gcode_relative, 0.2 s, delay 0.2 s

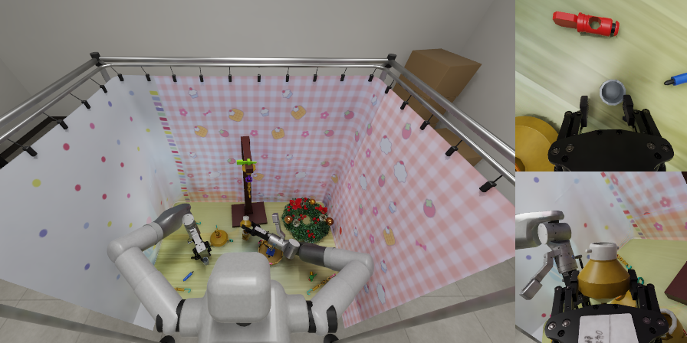R 424 20 198, 46 88 11, 74 -31 -60, 57. L 321 249 50, -43 -29 -86, -55 84 -1, 41. Camera -113 -31 1173, 69 0 -72, 0 -100 1

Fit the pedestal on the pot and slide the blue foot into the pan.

T1 G91 G1 X4.5 Y5.5 Z20.3 A-0.9 B3.0 C2.9 S45.2
T2 G91 G1 X4.0 Y-9.0 Z4.3 A-2.1 B0.2 C4.3 S55.6
